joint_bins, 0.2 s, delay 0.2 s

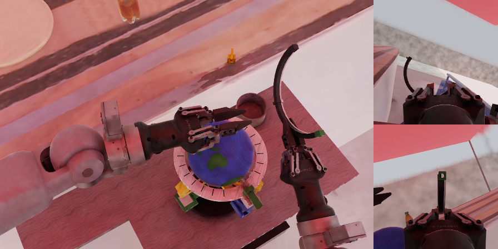R joints -59 36 -22 121 50 27 25, 492 -106 184, 91 37 17, 41 -85 -34, 12. L joints 43 -26 12 -120 -81 6 17, 445 -9 263, 42 -91 1, -85 -40 34, 29. Camera 99 29 882, 45 8 -89, 18 -98 0

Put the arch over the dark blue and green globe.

128 123 134 135 171 125 102 0 147 137 120 126 82 117 136 74
